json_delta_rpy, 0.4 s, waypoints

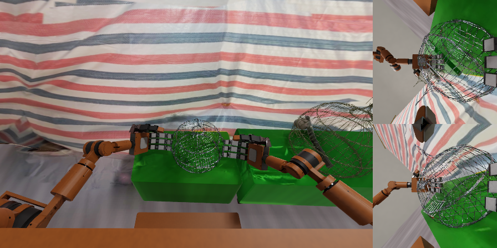R 566 -241 173, 2 94 35, 10 -35 93, 114, tips -129 -32 146, -227 -160 102, -203 -191 98, -174 -219 94. L 615 134 175, -25 -91 34, -11 -32 -94, 114, tips -132 41 142, -207 169 105, -182 198 99, -153 225 96. Base. Camera 85 2 833, 69 1 -73, 0 -100 -1

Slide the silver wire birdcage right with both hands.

{"right": {"position": {"x": -7.3, "y": -21.1, "z": 0.4}, "thumb": {"thumb_x": 0.2, "thumb_y": -0.3, "thumb_z": -0.1}, "index": {"index_x": -0.1, "index_y": -0.1, "index_z": 0.0}, "middle": {"middle_x": 0.3, "middle_y": 0.3, "middle_z": -0.1}, "ring": {"ring_x": -0.3, "ring_y": -0.2, "ring_z": -0.3}}, "left": {"position": {"x": -7.5, "y": -21.1, "z": 0.1}, "rotation": {"roll": -0.1, "pitch": 0.1, "yaw": 0.0}, "grip": 0.94, "thumb": {"thumb_x": -0.2, "thumb_y": -0.4, "thumb_z": 0.2}, "index": {"index_x": 0.0, "index_y": 0.1, "index_z": 0.6}, "middle": {"middle_x": 0.1, "middle_y": 0.0, "middle_z": 0.6}, "ring": {"ring_x": -0.3, "ring_y": 0.4, "ring_z": 0.5}}, "base": {"forward": -0.1, "left": -0.1, "turn_left": 0.0}}
